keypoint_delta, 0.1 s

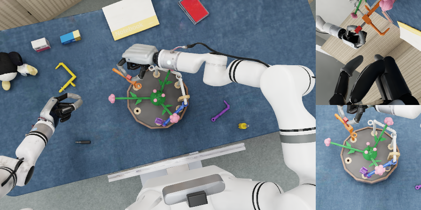R -98 802 177, -45 49 -74, -85 3 53, 14, tips -20 103 112, -37 118 136, -30 83 79, -44 83 63, -60 81 54. L -266 800 99, 77 5 64, -47 72 51, 22, tips 17 99 119, 42 120 139, 32 81 77, 43 81 61, 56 86 48. Camera 1008, 0 99 10, 100 0 0

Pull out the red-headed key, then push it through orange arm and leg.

R500503501488500507512499492t500500500i500500500 L500500500498503502502497498t500500499i500500500
